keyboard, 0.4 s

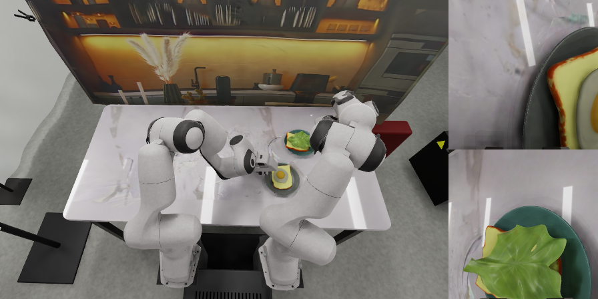R 483 1060 766, -59 80 12, 80 60 3, 22. L 173 1143 571, 50 85 -16, 81 -53 -25, 22. Camera 1183, -2 85 53, 100 2 0

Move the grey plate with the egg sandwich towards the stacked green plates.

L> d11 f2 s4
